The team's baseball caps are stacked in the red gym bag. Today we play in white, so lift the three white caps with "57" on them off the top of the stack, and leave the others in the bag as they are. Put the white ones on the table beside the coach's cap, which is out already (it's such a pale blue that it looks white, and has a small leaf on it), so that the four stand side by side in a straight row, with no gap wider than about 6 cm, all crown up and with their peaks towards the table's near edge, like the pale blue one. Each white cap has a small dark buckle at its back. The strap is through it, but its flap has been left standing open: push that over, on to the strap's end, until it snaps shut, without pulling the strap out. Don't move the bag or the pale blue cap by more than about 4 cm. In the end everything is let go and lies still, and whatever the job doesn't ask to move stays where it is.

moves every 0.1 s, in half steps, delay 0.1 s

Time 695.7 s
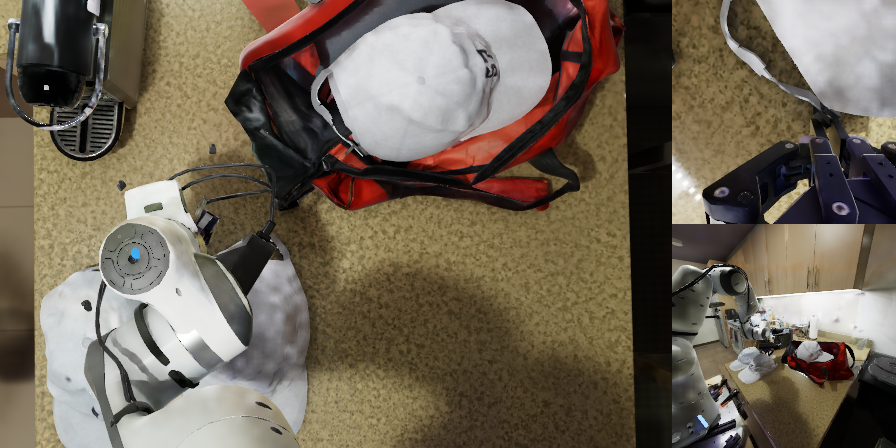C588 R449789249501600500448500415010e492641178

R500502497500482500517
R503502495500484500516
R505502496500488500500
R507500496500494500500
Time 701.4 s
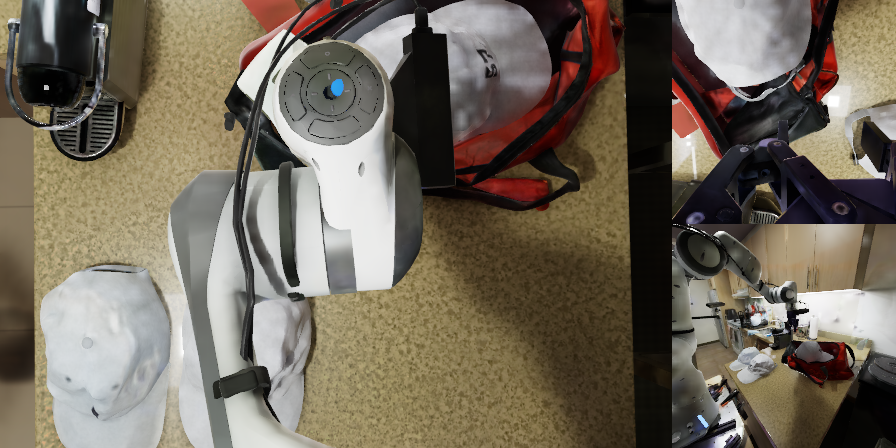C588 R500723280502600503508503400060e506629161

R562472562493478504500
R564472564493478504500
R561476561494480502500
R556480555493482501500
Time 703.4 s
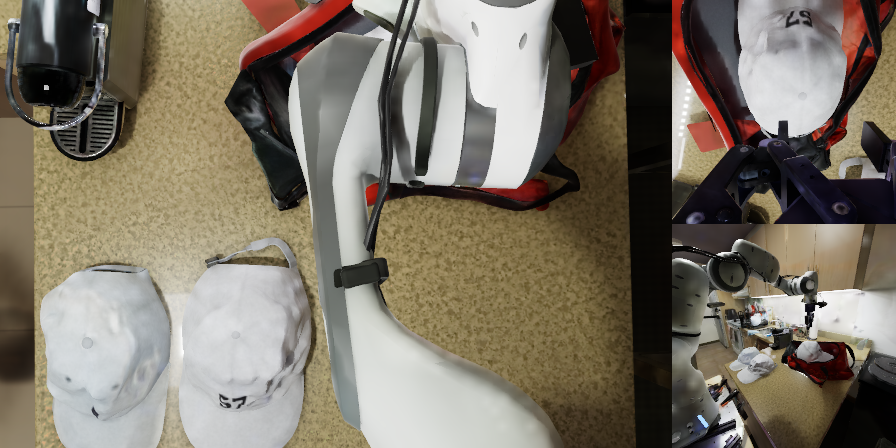C588 R523713297501600502529502404060e514640176

R497502508
R496498511
R498496510
R500492506
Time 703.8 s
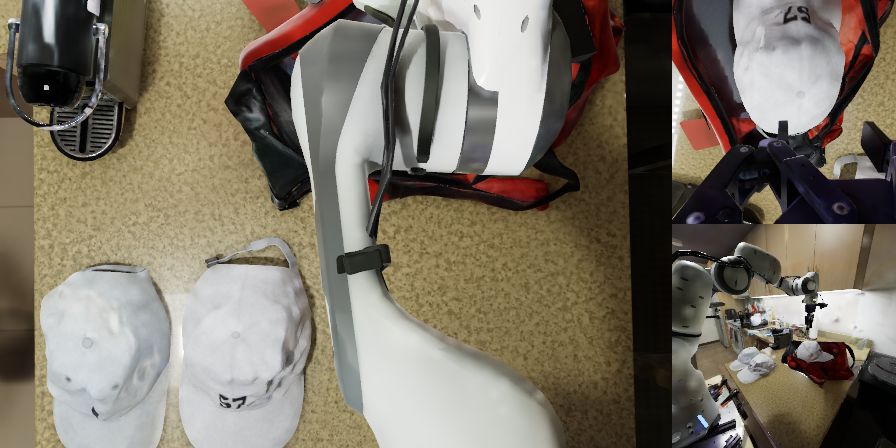C588 R523714298500600499531499405060e515642179

R501492502
R503494497
R502498496
R502500496
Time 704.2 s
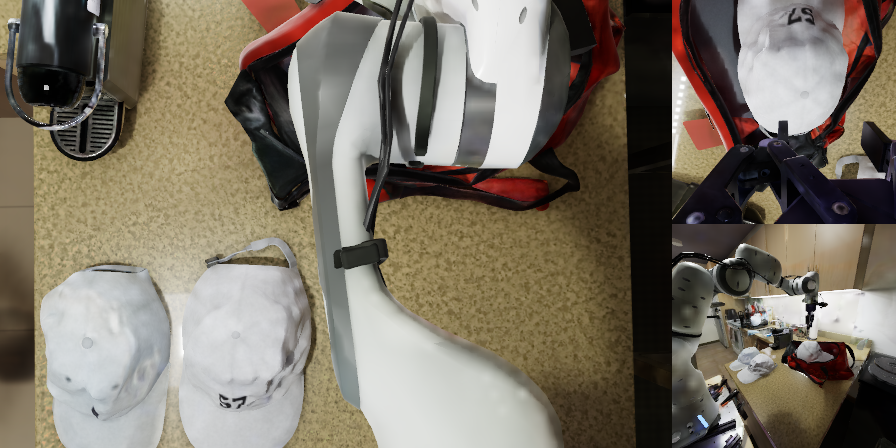C588 R523713299500600500531500405060e514643180

R500502494
R500500494
R499500496
R504526499
R510552505
R512578511501498502500
R514594519
R513600521503496500500
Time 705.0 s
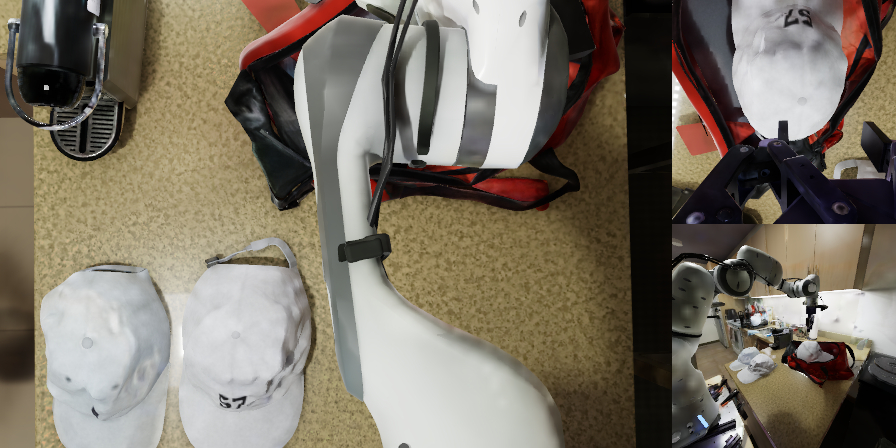C588 R524719298500600499531498405060e515644180

R513598521
R510594518
R506590516
R502580511
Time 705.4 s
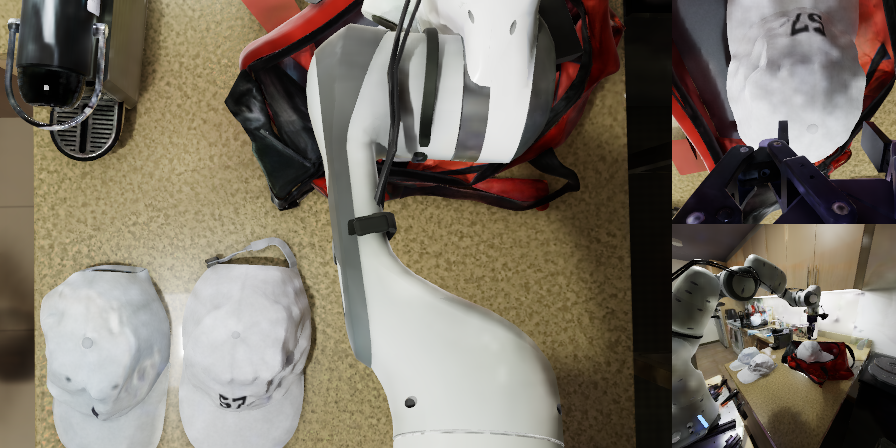C588 R526733300501600498533498406060e516647184

R501568507
R500548506
R500530506
R500516506506500500488
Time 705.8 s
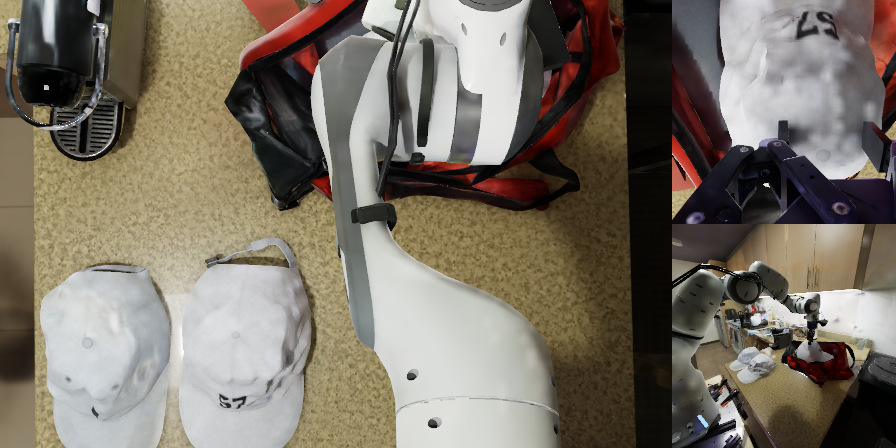C588 R526743301501600498533498406060e517650186

R501508507506500500488
R500504506506500500489
R501504504
R501504504
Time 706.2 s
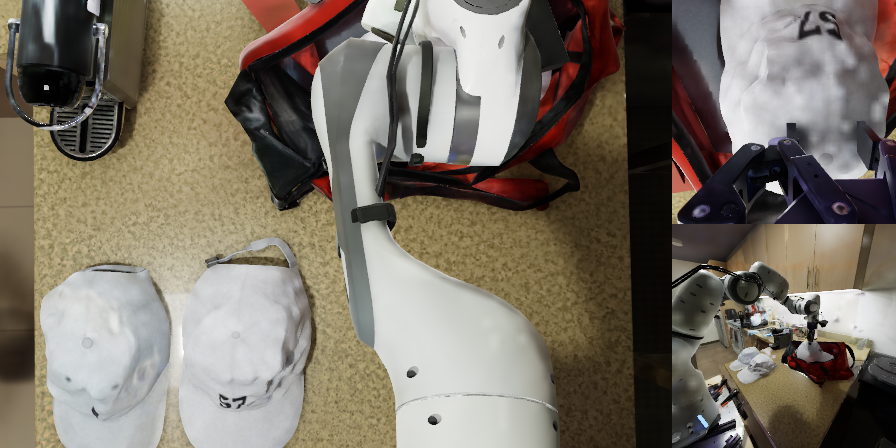C588 R526744301501600498533498406048e517650186

R501504504
R501504502
hold
hold
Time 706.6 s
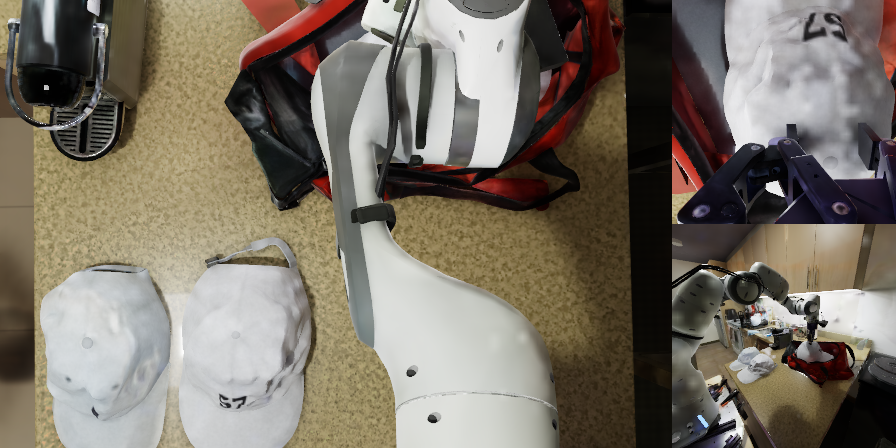C588 R526745302501600500533500406048e517650186

R500496497
R502496496498502501460
R499496496498502501460
R499496496498500501460
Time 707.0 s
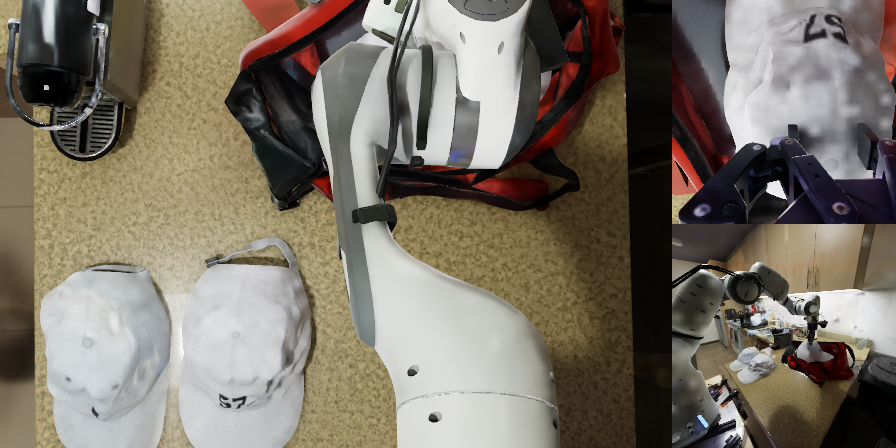C588 R526745302501600500533500406038e517650186

R496496495498500501470
R496498495498500501483
R496498495498500501483
R496498495498500501483
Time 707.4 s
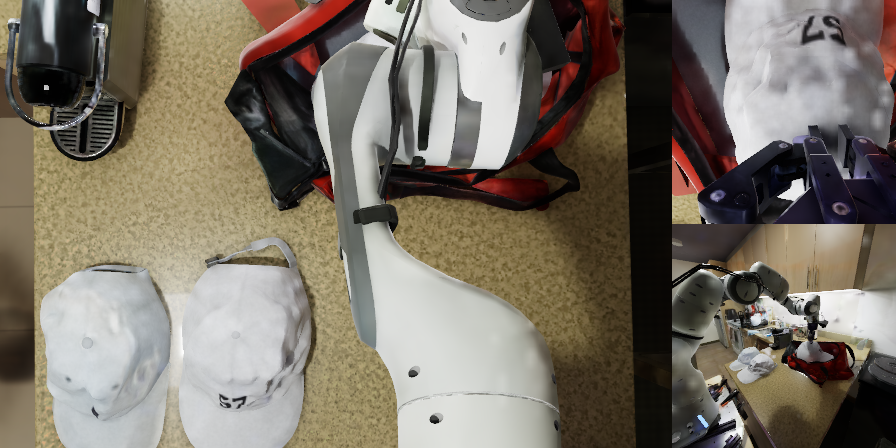C588 R527745302501600500533500406017e517650186

R496498495
R496498495
R496500495
R496500495
R497490497
R497480497
R499458498
R497436500
R498406504
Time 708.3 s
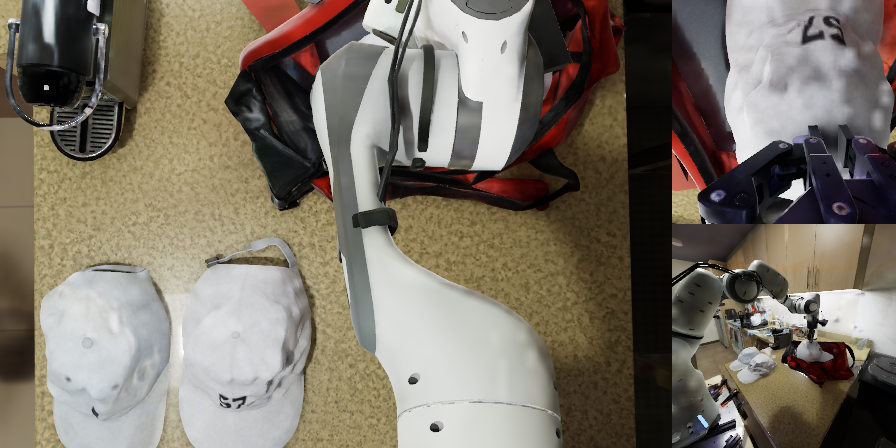C588 R526742301501600500533499406017e517648184

R499382508
R501368513
R499364517
R499366520
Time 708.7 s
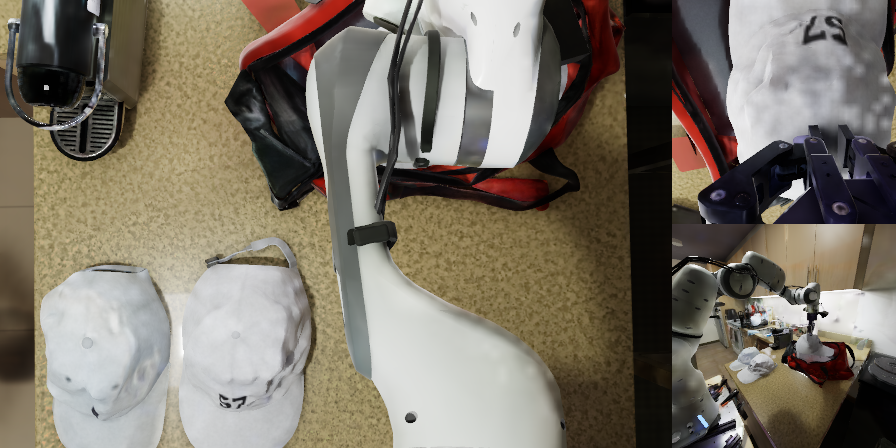C588 R526725299502600498533498406017e516645182

R497370524
R497412527
R495452528
R494488529
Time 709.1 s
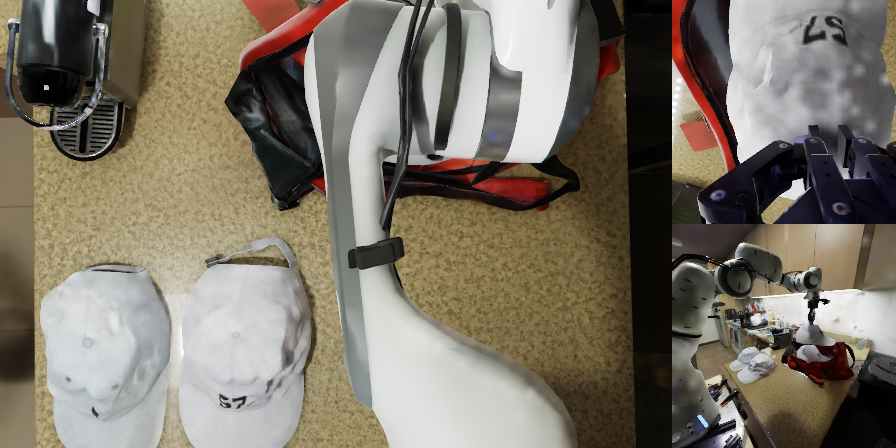C588 R527707298501600498533498405017e515644180

R492506528
R492510528
R494508529
R497504527
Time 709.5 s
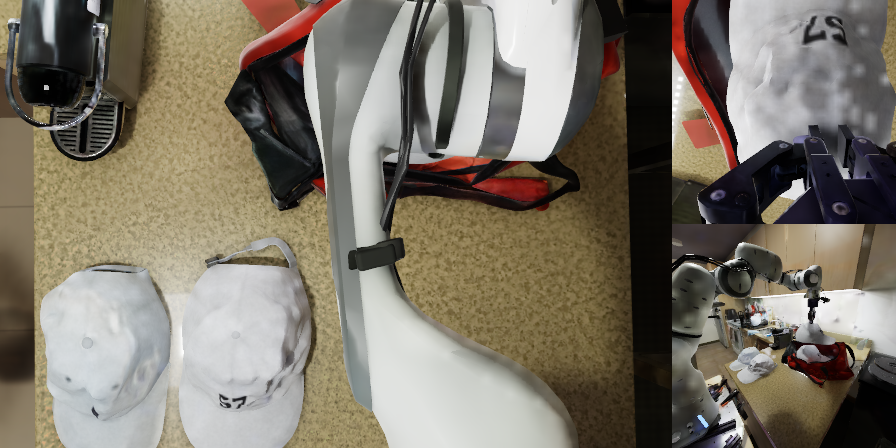C588 R526706298501600498533498406017e515644181

R501496526
R504490517
R506486510
R504488502
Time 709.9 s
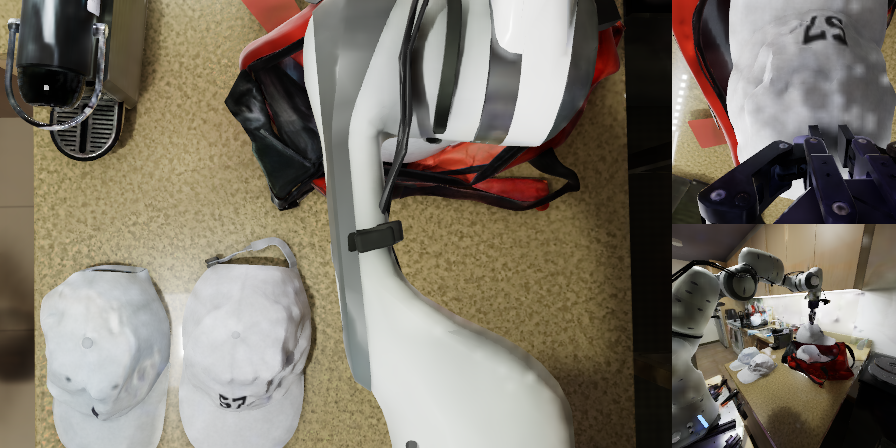C588 R526708302500600499533499406017e515647183

R503492497
R500498494
R500502494
R499502496
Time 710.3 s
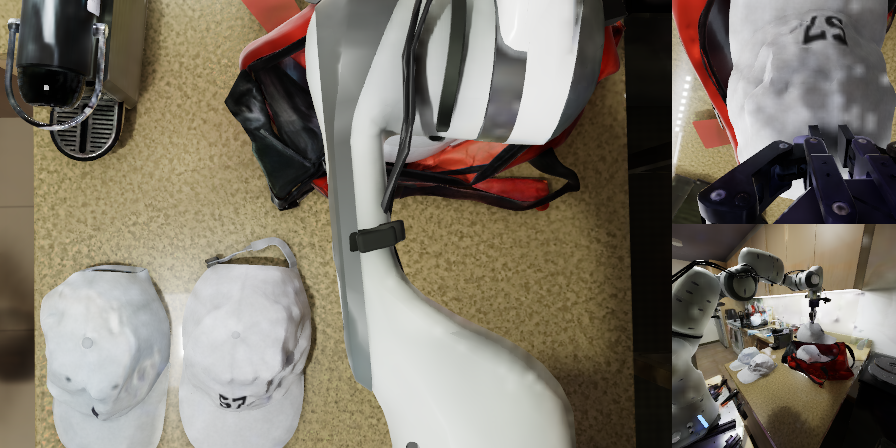C588 R526706302500600500533500406017e515647184

R499502496
R499502496
R499502496
R500502494
R500502494
R500502497
R500500497
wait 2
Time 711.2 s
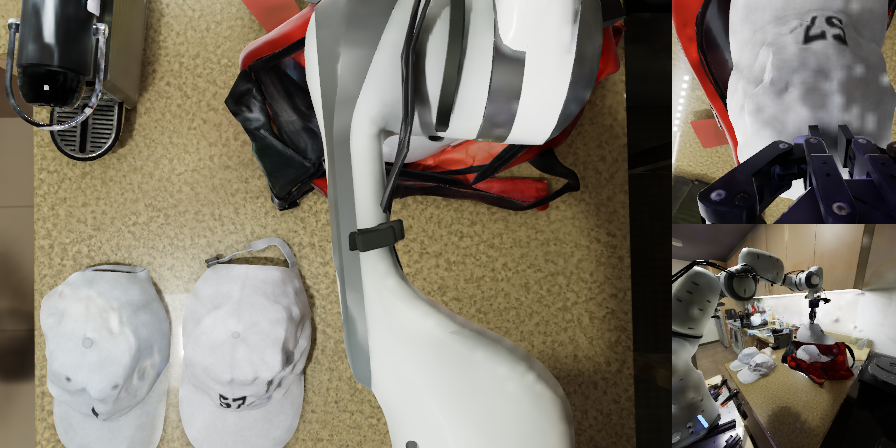C588 R526707302500600499533500406017e515646183

hold
R496502471502516499490
R494506444502530499490
R490510419502542499490
R488510401502548499490
R489510393502550499490
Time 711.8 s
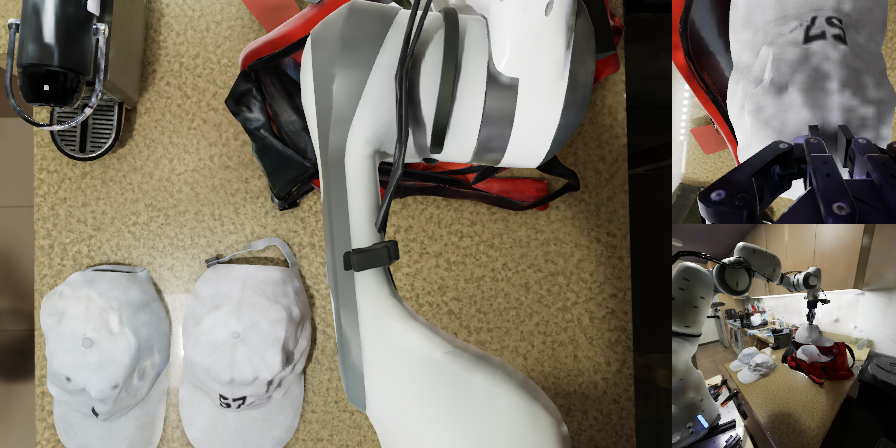C588 R525708296500600499521499402017e514641178

R489512390502550499490
R489514393503550500490
R487516397504550499490
R487516400504550499490
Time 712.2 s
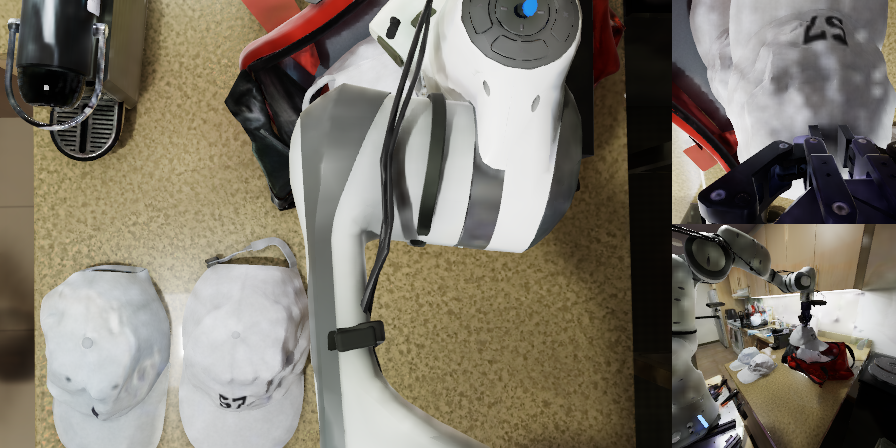C588 R524710282500600498496498400017e511631164

R487516403504550499490
R485514404504550499490
R485512407504550499490
R487510408506550498490
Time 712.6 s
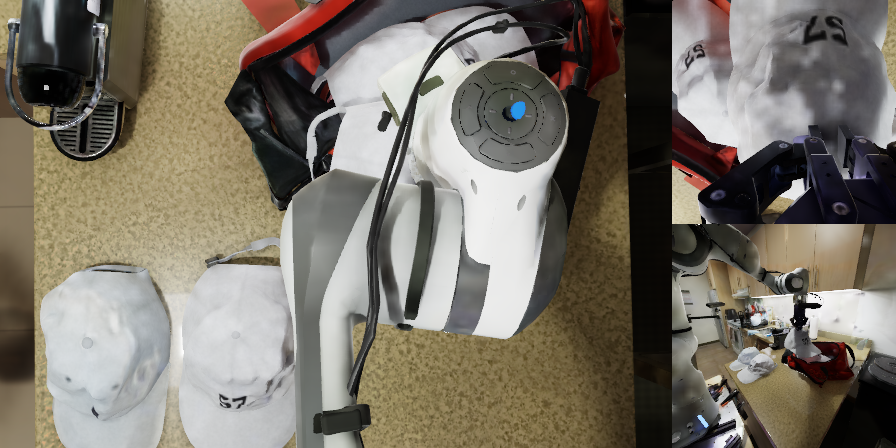C588 R522713267499600498471497404017e508625151

R486508411506550498490
R486510411506550498490
R486510414506548498490
R487516415506548498490
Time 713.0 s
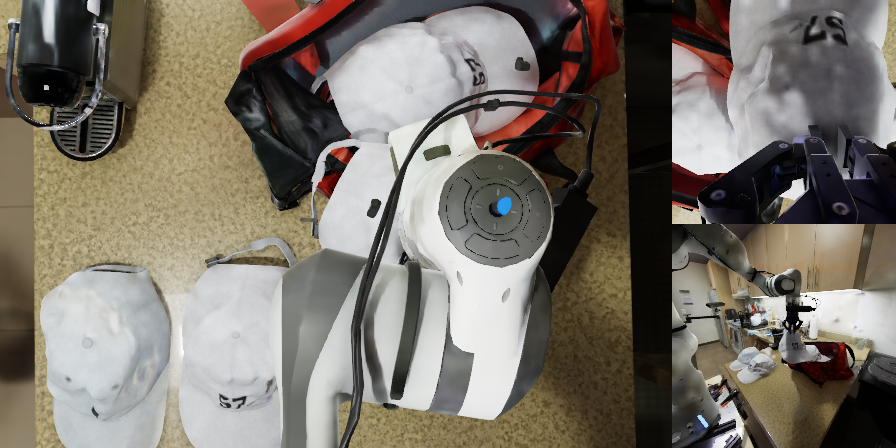C588 R520716253499600497448497415017e504621139

R487520418506548498490
R488528423507550496490
R490532427506550495490
R491538431506550495490
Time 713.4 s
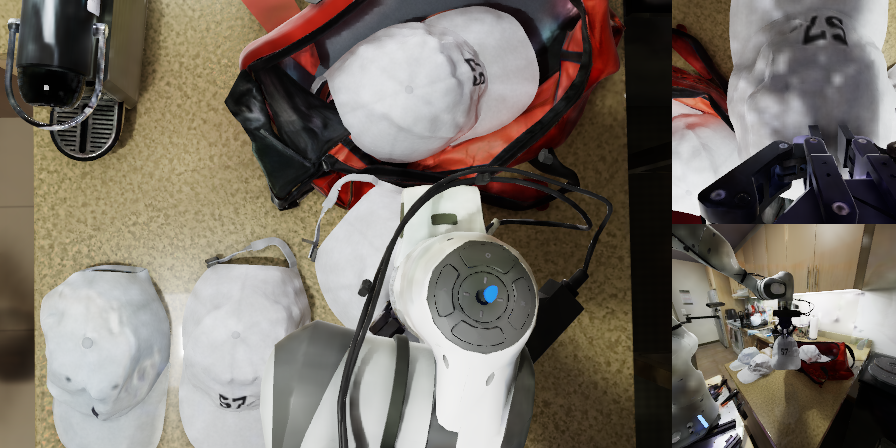C588 R518721240499600497429497430017e501620128

R490544437506548495490
R491550447507548496490
R491556453506548495490
R493562461506548495490
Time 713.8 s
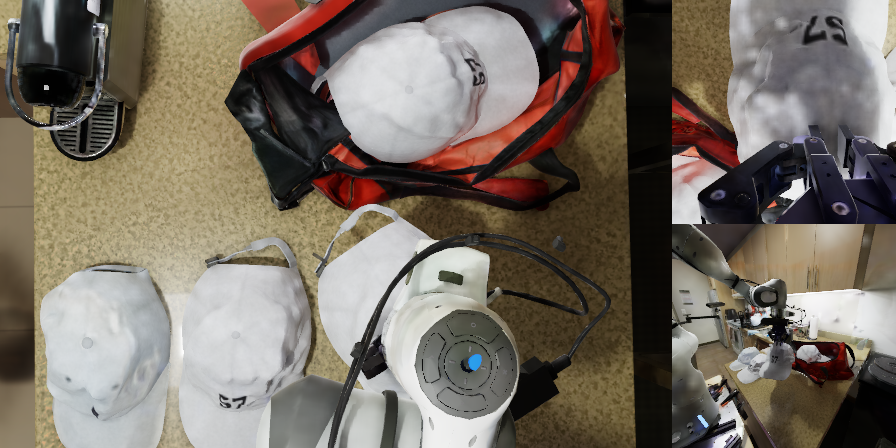C588 R517730229498600497413497450017e499620121

R495566470506548495490
R496568480506548495490
R497570487506548495490
R497574497505548496490
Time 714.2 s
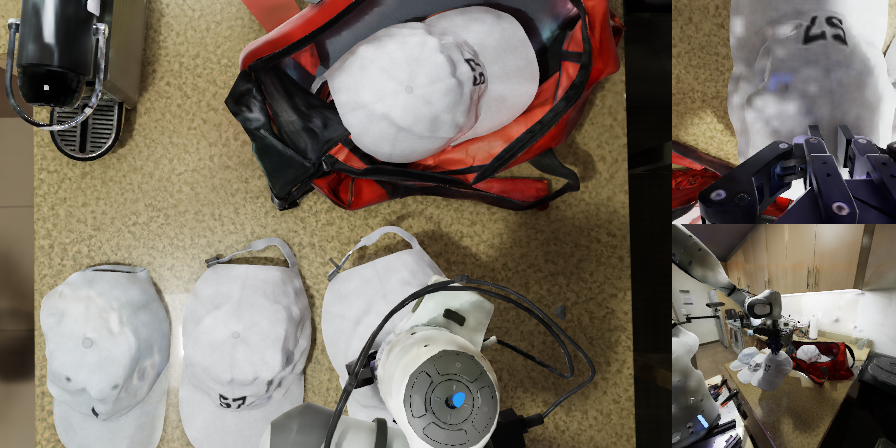C588 R516742222498600498404498473017e497620119

R498578507505548496490
R496584517503534497490
R497590524502518499490
R495580528500508500490
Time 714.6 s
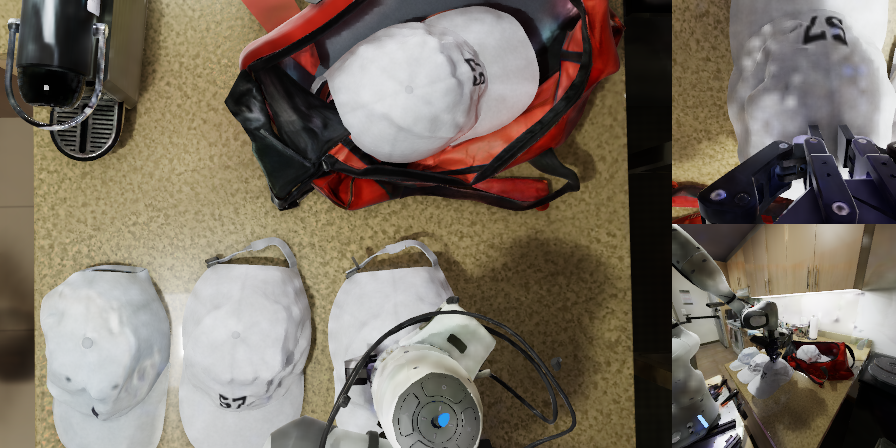C588 R517754218500600500400500495017e497620123

R495570531
R496550532
R496532532
R496516532
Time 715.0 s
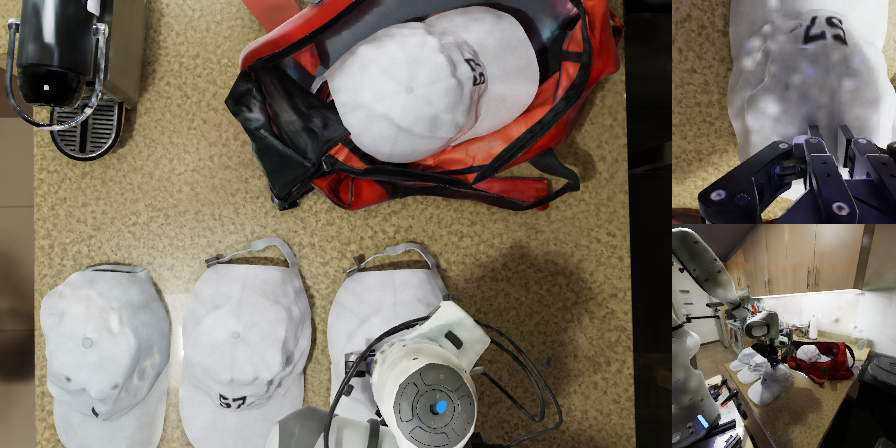C588 R517764218498600499400498498017e501620132

R496504532503496495490
R496498532503496495536
R498496531503496495536
R499496530503496495536
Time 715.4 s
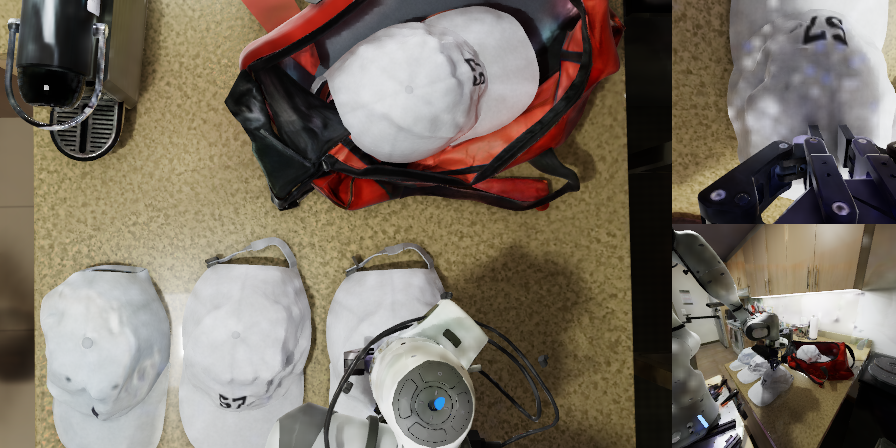C588 R516766218498600499400498498023e501620134

R499496530502496496524
R500498527502498496511
R499500520
R501504513
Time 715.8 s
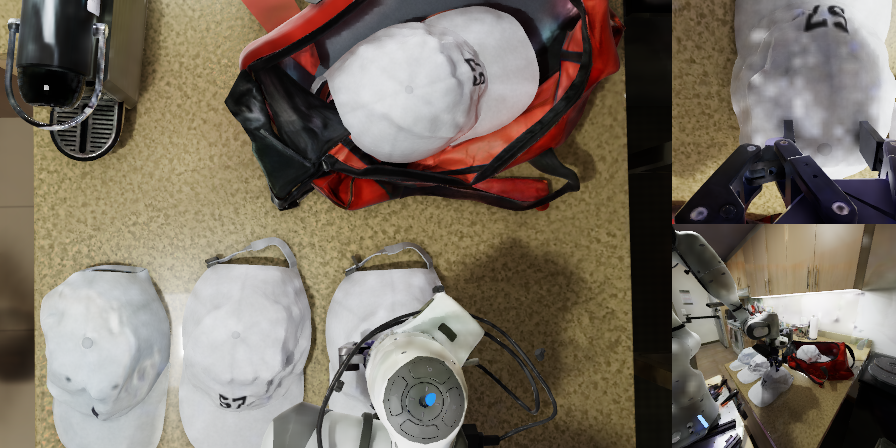C588 R516764220500600500400500497052e501620135

R500506506
R501504502
hold
hold
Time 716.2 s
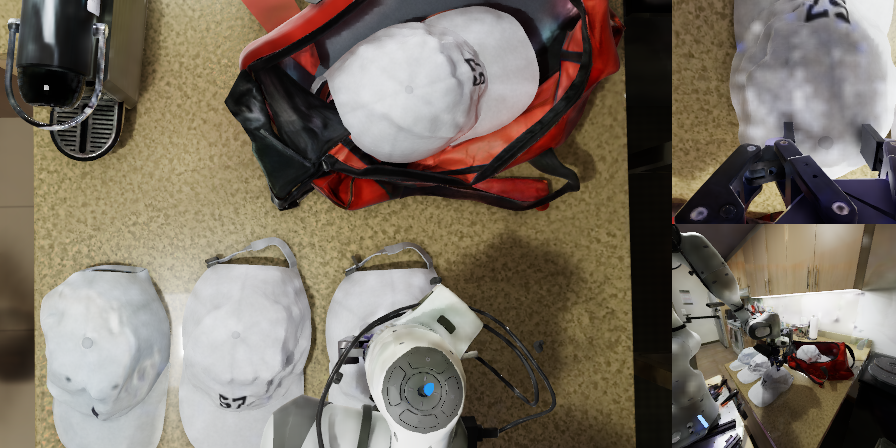C588 R516765222500600500400500497052e502621137

hold
R498462501500490500500
R497426503500482500500
R484422527500470500500
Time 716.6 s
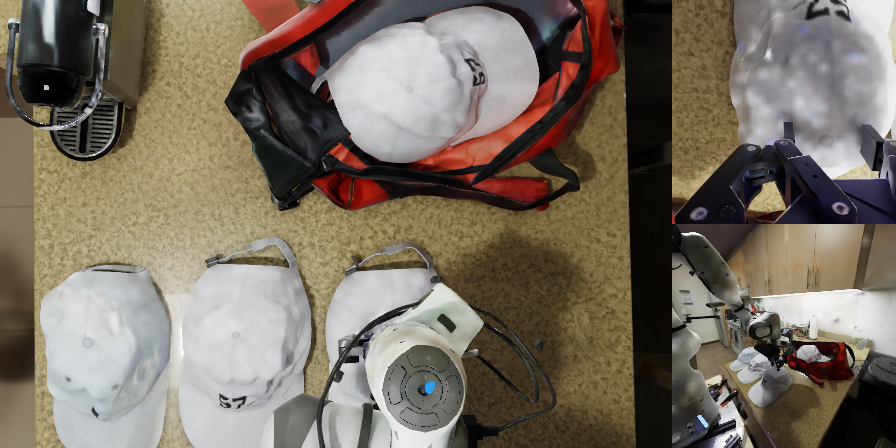C588 R516765223500600500400500496052e502621137

R470424548500464500500
R458442555498462501500
R449464563498460501500
R447482567497460503500
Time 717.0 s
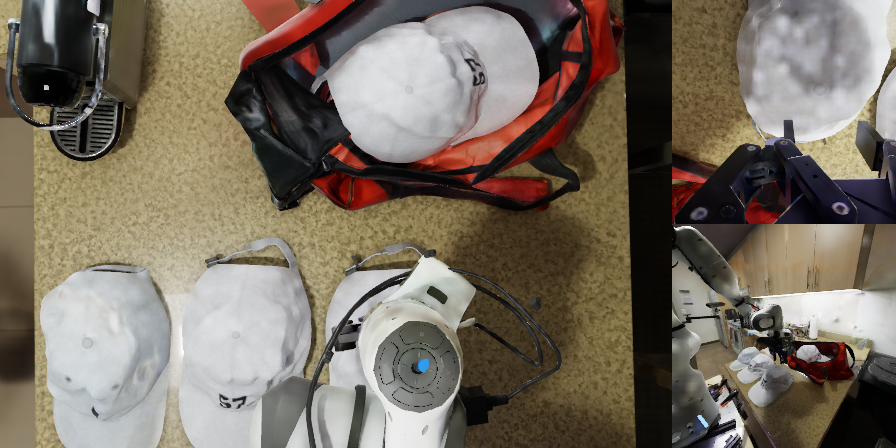C588 R514755230501600502402502481052e501620135

R450498567494460502500
R461506553493470504500
R467508547493474504500
R472506541493476504500
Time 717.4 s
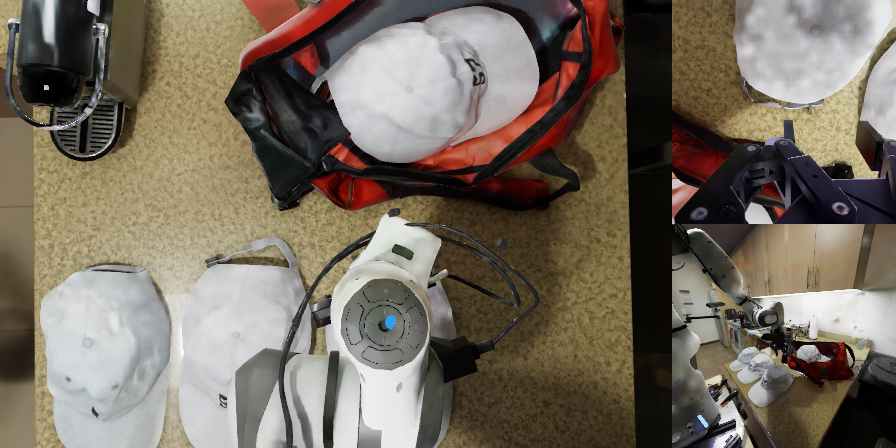C588 R508753240502600503406502465052e502621140

R472502535494476502500
R472498529494480502500
R474498522494482502500
R478498517494484502500
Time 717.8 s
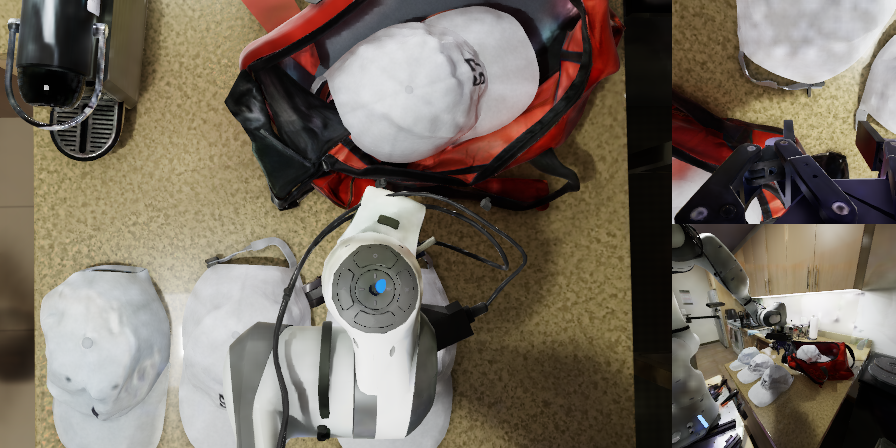C588 R505754246501600502410502457052e504623146

R481498514494484500500
R482498513494486500500
R481498511494486500500
R482498510494488502500
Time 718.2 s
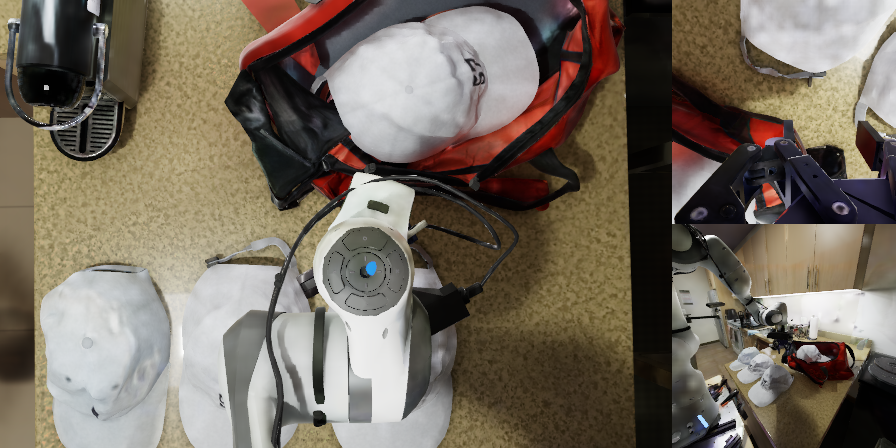C588 R504754249501600502412502453052e504623149

R485498505494490502500
R489498499494492502500
R489498496496492501500
R489498494496494501500
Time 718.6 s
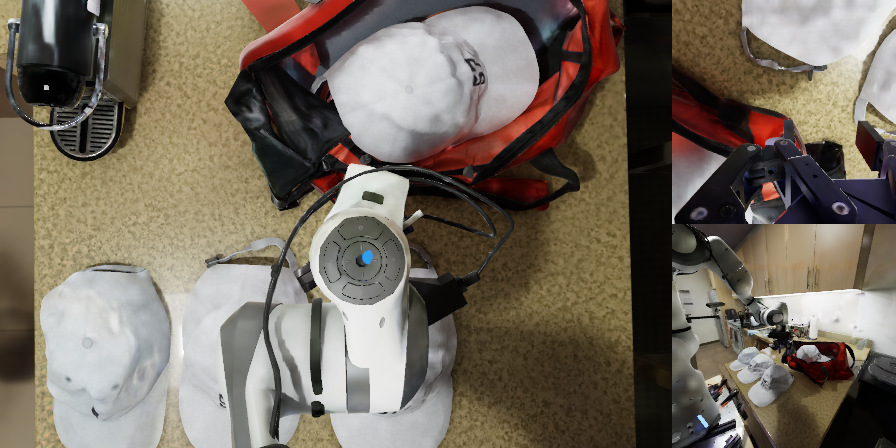C588 R503754251501600502413502451052e505624150

R489498494496494501500
R491498492496494501500
R492496494496496501500
R495496497
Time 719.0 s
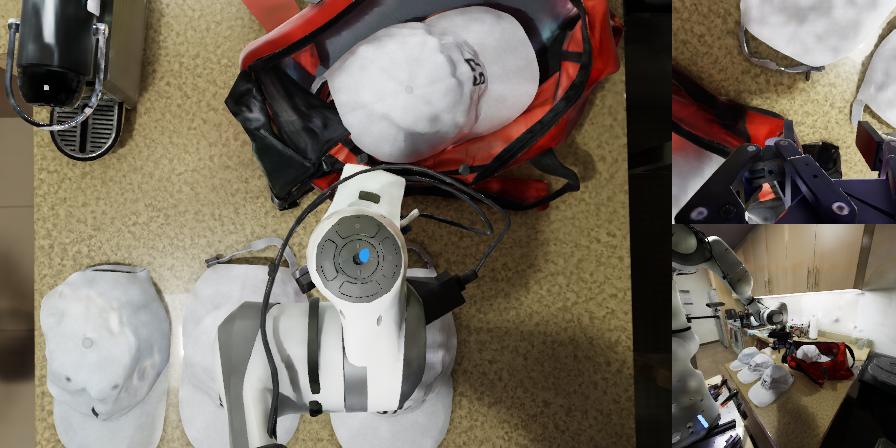C588 R502754251501600501414501449052e505624150

hold
hold
hold
hold
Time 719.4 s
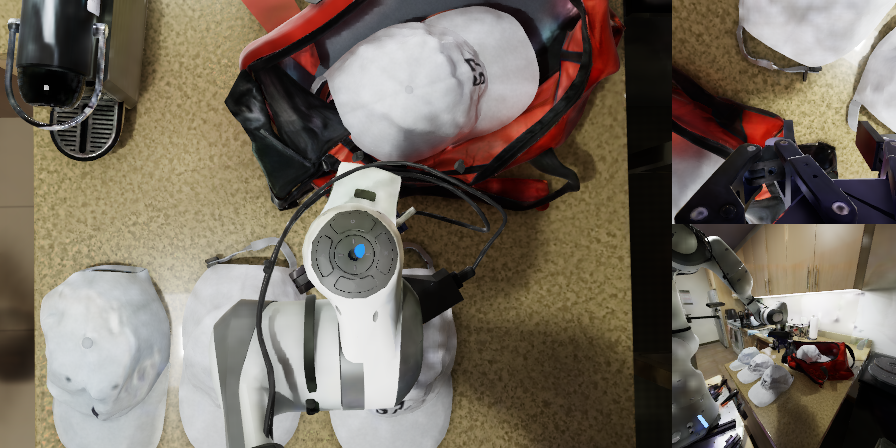C588 R502754250501600500415501448052e505624150

hold
hold
hold
hold
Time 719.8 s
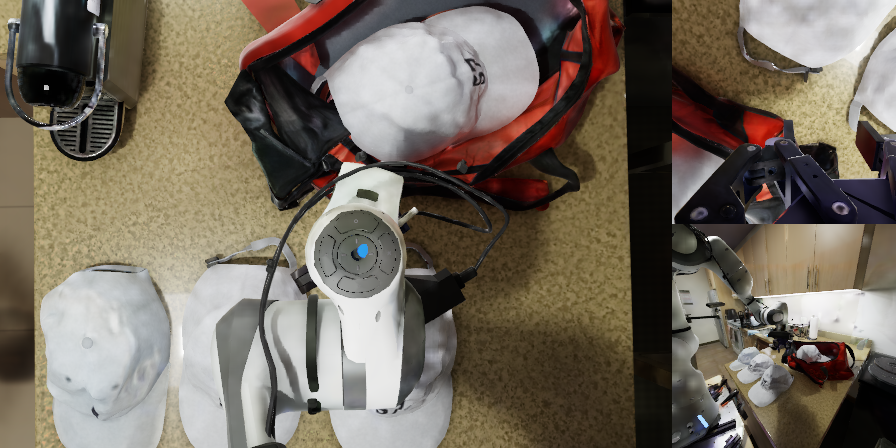C588 R502754250500600500414500448052e505624150

hold
hold
hold
R500530497500494500500
R499558496500488500500
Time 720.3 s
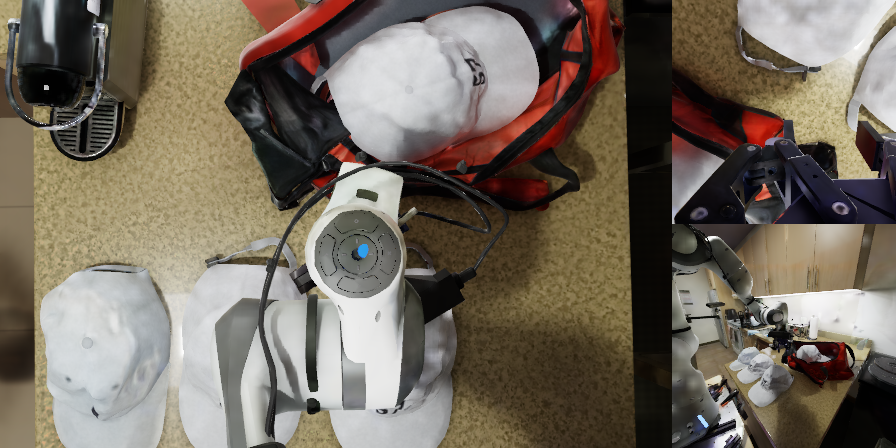C588 R502754250500600500414500448052e505624151

R498586494500484500500
R499604496502482499500
R500610497503480497500
R502610499505478496500
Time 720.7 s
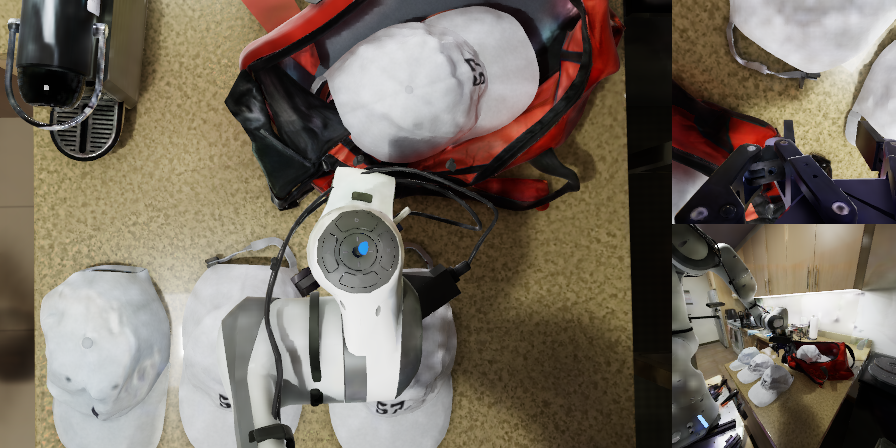C588 R501764249499600498418498443052e507627156

R501606502505478496500
R501600502506478498500
R501570502504484499500
R501554504504488499500
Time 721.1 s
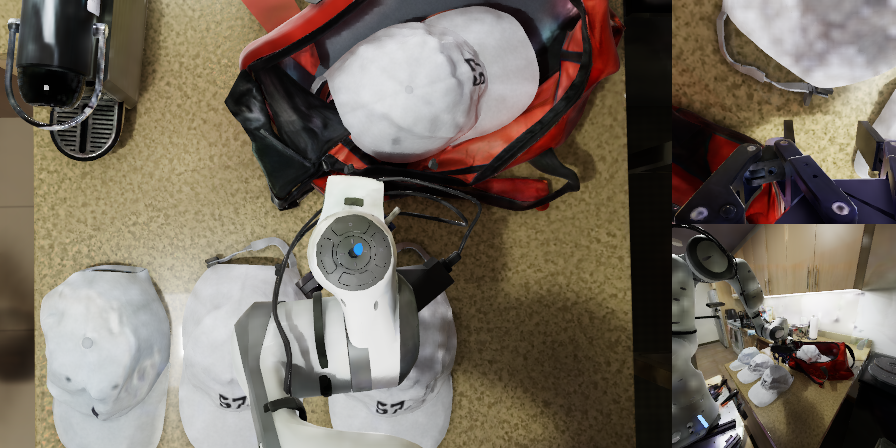C588 R501779248499600498424498435052e510632166

R501542507506492498500
R501534510507494496500
R499534511506496498500
R497528508506498498500
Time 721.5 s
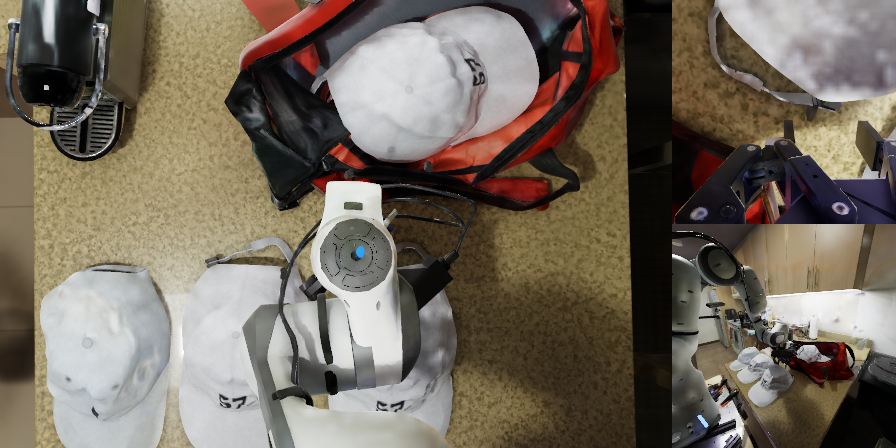C588 R501786248499600498426498433052e511635171

R497524505
R497514503
R499508498
R500504497
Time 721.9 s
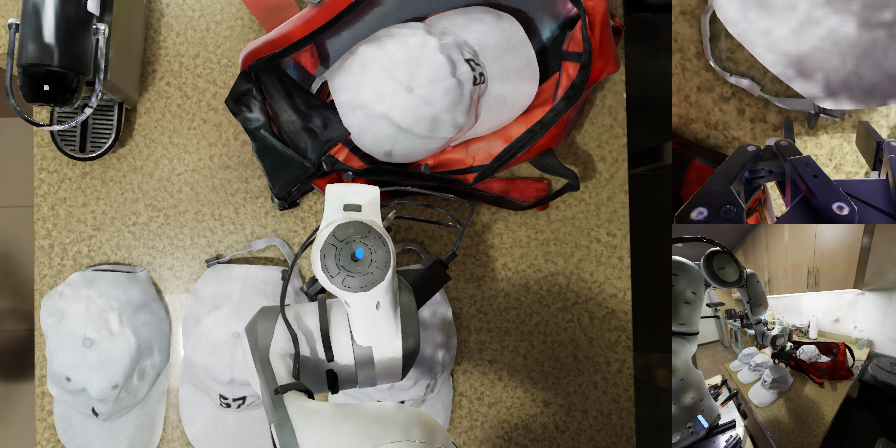C588 R501789247499600497427498432052e511637173

R500502497506500498500
R499502496506500498477
R499502496506500498477
R497502497506500498479
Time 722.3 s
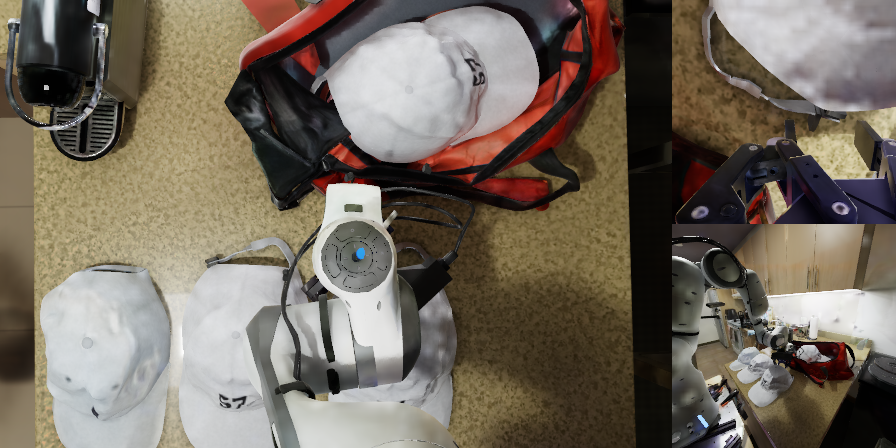C588 R501789247499600497426498432042e511637173

R497502497506500498495
R497502497
R498502494
R498500494
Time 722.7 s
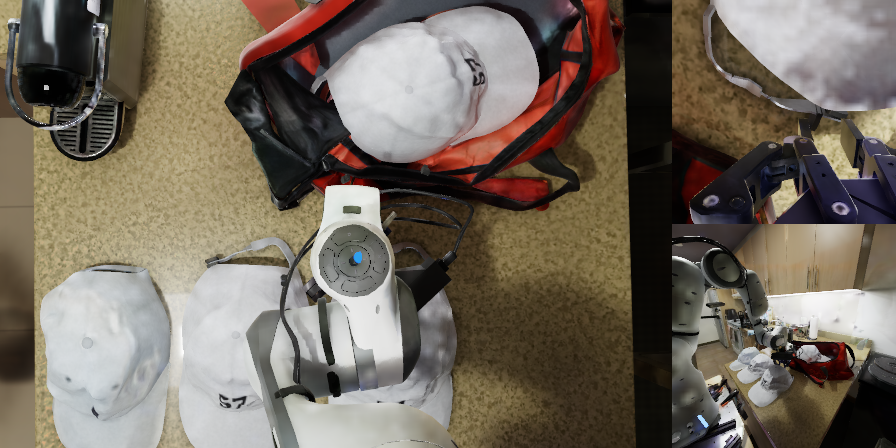C588 R501790247500600499427499432029e511637173

R500498497
R502496499
R501494502
R503494500
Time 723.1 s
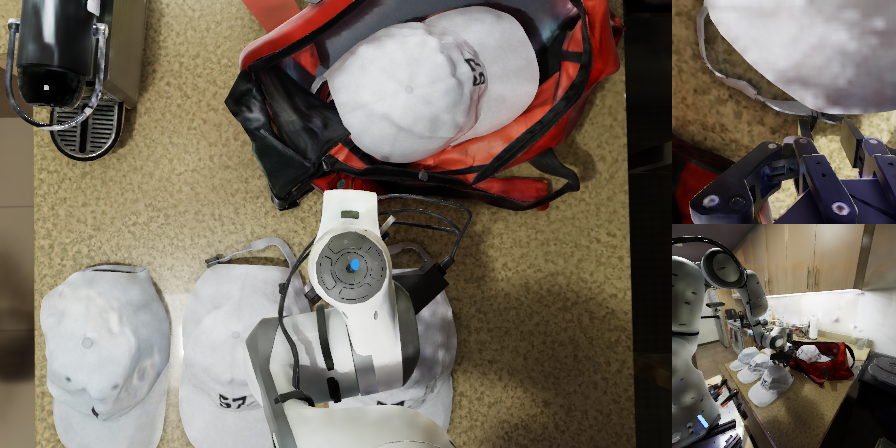C588 R501790247500600500427500432029e511637173

R500494497500486500500
R499492493500472500500
R501492489500460500500
R501492486500454500500
R502492487498466501500
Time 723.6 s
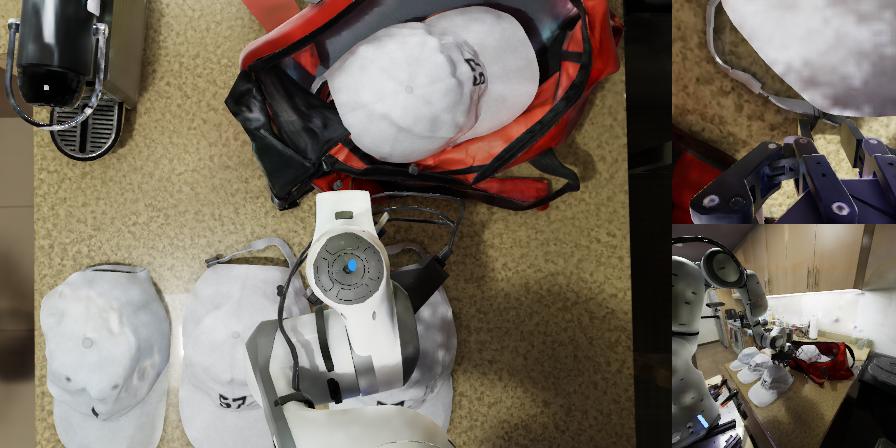C588 R501790246501600500435501424029e511637173

R505490490500478503500
R508490493500488503500
R509490495498492501500
R508490493
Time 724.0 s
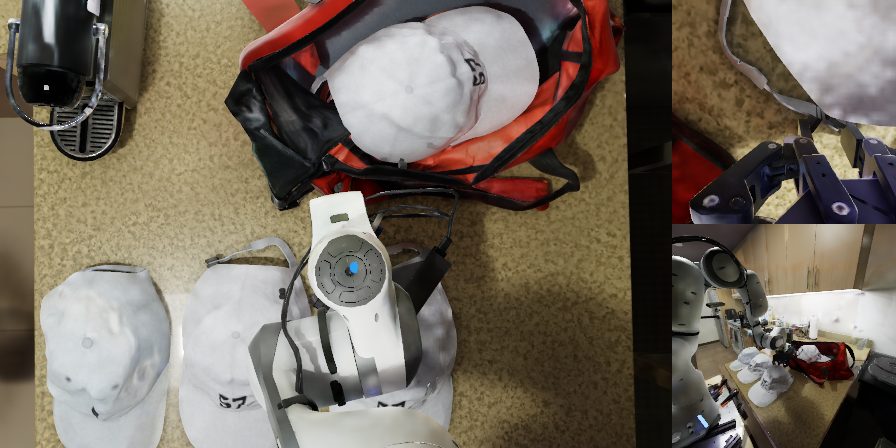C588 R502790246501600500443500418029e512637173

R506490495
R505490496498496501491
R503490495498496501491
R503490495498496501492
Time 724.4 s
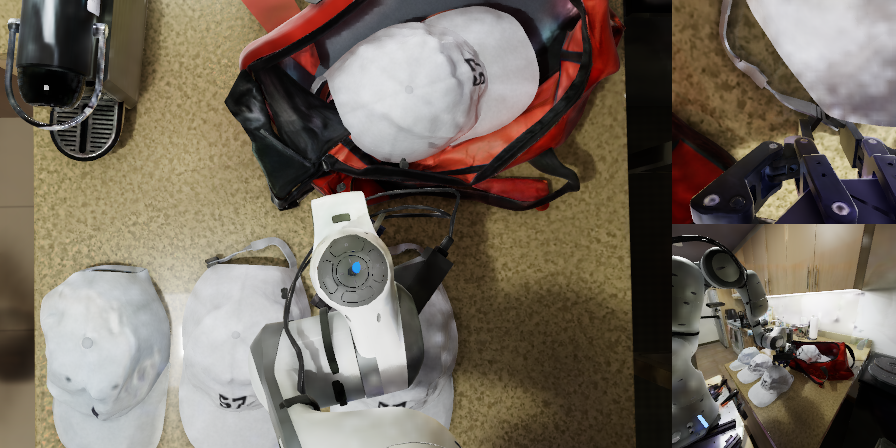C588 R502790246501600500443500418024e512637173

R503490495
R503490495
R502492493
R502496493
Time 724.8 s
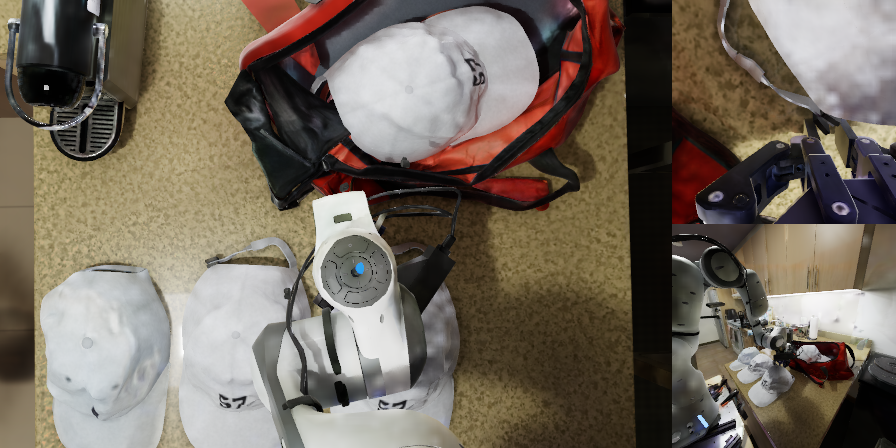C588 R503790246500600500445500417020e513636172

R499498496
R497500497
hold
R499502498500492500500
